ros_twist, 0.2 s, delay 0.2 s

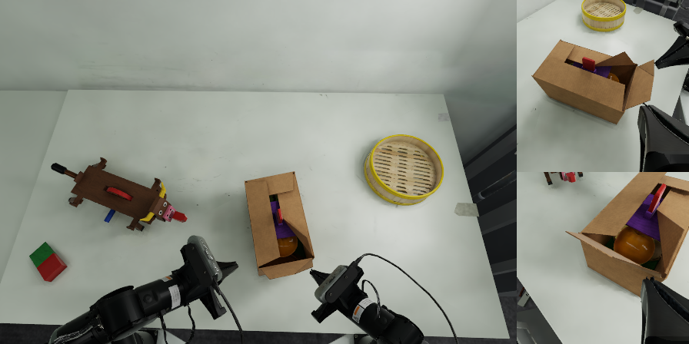R 162 -140 170, 56 56 -62, 70 -71 0, 0. L 160 47 275, 41 -67 -62, -84 -54 2, 0. Camera 62 -21 943, 42 2 -91, 2 -100 -2

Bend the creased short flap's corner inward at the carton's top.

right_twist: {linear: {x: 0.103, y: 0.028, z: 0.009}, angular: {x: 0.00, y: 0.00, z: -0.18}}
right_gripper: {position: 0.000}
left_twist: {linear: {x: 0.000, y: 0.000, z: 0.000}, angular: {x: 0.00, y: 0.00, z: 0.00}}
left_gripper: {position: 0.000}
